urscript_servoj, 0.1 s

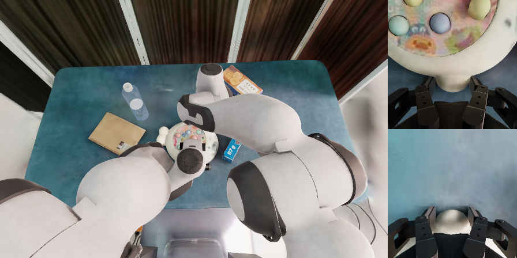R joints 14 44 5 -96 0 137 -6, 622 -22 18, -8 5 -100, -36 -93 -2, 50. L joints -46 20 15 -148 18 176 -96, 404 11 18, 18 1 -98, 3 -100 -1, 52. Camera 199 -22 869, 41 4 -91, 7 -100 -2
servoj([0.2473, 0.7705, 0.0915, -1.6764, 0.0023, 2.3854, -0.0970]) # right
rq_move(104) # right
servoj([-0.7978, 0.3545, 0.2560, -2.5773, 0.3084, 3.0702, -1.6746]) # left
rq_move(98) # left

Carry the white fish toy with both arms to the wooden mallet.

servoj([0.2444, 0.6913, 0.1025, -1.7162, 0.0118, 2.3106, -0.0999]) # right
rq_move(105) # right
servoj([-0.7819, 0.2286, 0.2519, -2.5998, 0.3015, 2.9717, -1.6554]) # left
rq_move(119) # left
